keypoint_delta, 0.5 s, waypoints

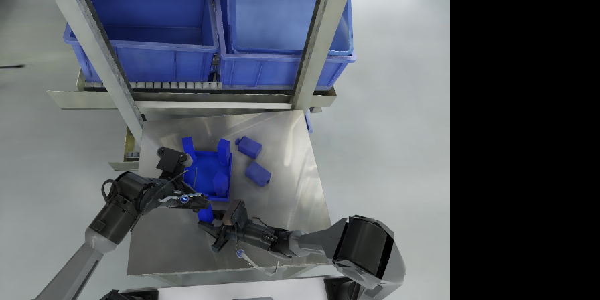R -67 790 220, -88 29 37, -46 -36 -81, 30. L -102 657 246, 28 90 32, -91 15 38, 62. Camera 849, -2 87 49, 100 2 0

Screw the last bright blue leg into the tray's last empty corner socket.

R485487512478452480507475528 L505515506499499500499499500
